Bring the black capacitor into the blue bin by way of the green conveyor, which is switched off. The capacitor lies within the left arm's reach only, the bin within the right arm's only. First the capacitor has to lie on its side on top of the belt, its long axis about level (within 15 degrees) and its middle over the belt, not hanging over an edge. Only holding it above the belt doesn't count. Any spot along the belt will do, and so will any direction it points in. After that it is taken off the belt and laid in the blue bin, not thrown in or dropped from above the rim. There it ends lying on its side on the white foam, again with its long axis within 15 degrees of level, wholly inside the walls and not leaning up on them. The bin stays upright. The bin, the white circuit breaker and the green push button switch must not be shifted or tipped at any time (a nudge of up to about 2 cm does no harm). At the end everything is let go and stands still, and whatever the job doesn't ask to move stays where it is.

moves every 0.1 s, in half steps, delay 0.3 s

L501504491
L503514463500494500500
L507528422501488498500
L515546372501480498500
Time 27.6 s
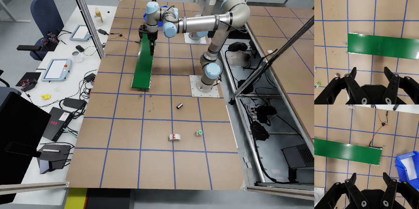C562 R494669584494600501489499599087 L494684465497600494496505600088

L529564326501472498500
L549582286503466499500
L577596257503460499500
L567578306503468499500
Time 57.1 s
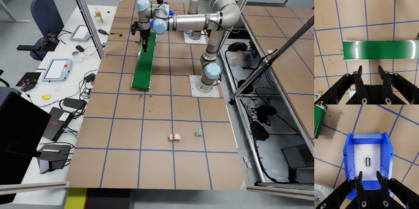C562 R510710696501600500461501592051 L482682471500600500507500600055

R500494500
hold
hold
hold
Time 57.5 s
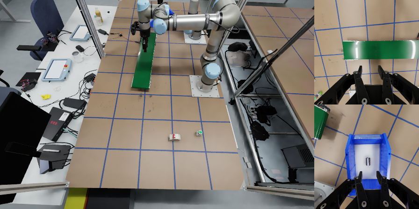C562 R510707696501600500461501592051 L482682471500600500507500600055

hold
hold
hold
hold
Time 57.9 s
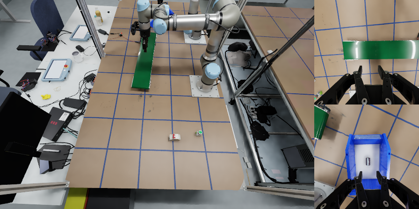C562 R510706696501600500461501592051 L482682471500600500507500600055

hold
hold
hold
hold
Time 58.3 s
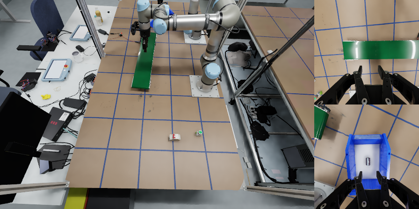C562 R510706696500600500462501592051 L482682471500600500507500600055

hold
hold
hold
hold
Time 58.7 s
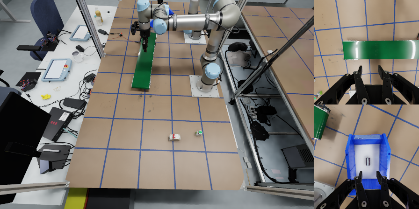C562 R510706696500600500461500592051 L482682471500600500507500600055

done
